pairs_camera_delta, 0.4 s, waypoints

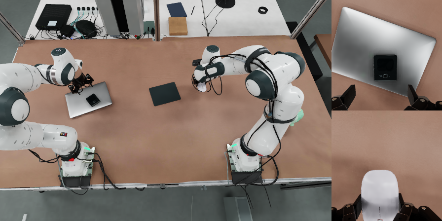R 251 -186 1340, -2 43 90, 97 -21 12, 62. L -525 -133 1226, -1 44 90, 74 -60 30, 89. Camera 1208, 1 -44 -90

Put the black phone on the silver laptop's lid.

R: position x=-179 y=+8 z=+1 rotation rx=-0.3 ry=-0.8 rz=-2.9 grip=-40 | L: position x=+0 y=-2 z=+0 rotation rx=+0.0 ry=+0.0 rz=-0.1 grip=+1
